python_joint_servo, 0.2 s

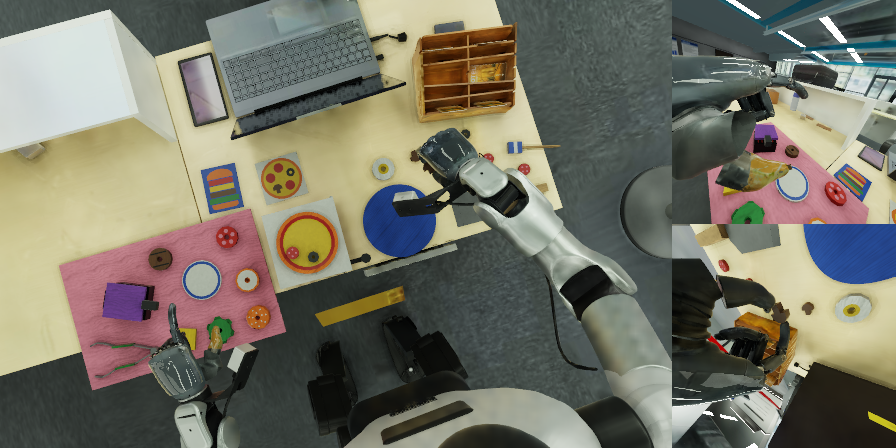R joints -39 -20 34 -79 55 36 13, 459 -206 106, 4 2 -100, 94 32 4, 24, tips 28 111 125, 18 141 135, 2 107 74, -20 110 78, -39 109 74. L joints 15 25 -7 -105 -47 30 3, 324 338 190, 69 -27 -67, -70 -47 -53, 96, tips 56 -84 126, 70 -188 119, 28 -105 68, 7 -114 72, -12 -119 68. Camera 348 44 1263, 6 -2 -100, -34 -94 0
right.servo_j([-0.678, -0.342, 0.594, -1.386, 0.962, 0.630, 0.225])
right.gripper.move(0.024)
right.move_thumb(0.028, 0.111, 0.125)
right.move_index(0.018, 0.141, 0.135)
right.move_middle(0.002, 0.107, 0.074)
right.move_ring(-0.020, 0.110, 0.078)
right.move_little(-0.039, 0.109, 0.074)
left.servo_j([0.262, 0.430, -0.119, -1.833, -0.815, 0.527, 0.059])
left.gripper.move(0.096)
left.move_thumb(0.056, -0.084, 0.126)
left.move_index(0.070, -0.188, 0.119)
left.move_middle(0.028, -0.105, 0.068)
left.move_ring(0.007, -0.114, 0.072)
left.move_little(-0.012, -0.119, 0.068)

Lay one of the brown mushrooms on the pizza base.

right.servo_j([-0.699, -0.286, 0.608, -1.497, 0.948, 0.728, 0.285])
right.gripper.move(0.007)
right.move_thumb(0.027, 0.110, 0.125)
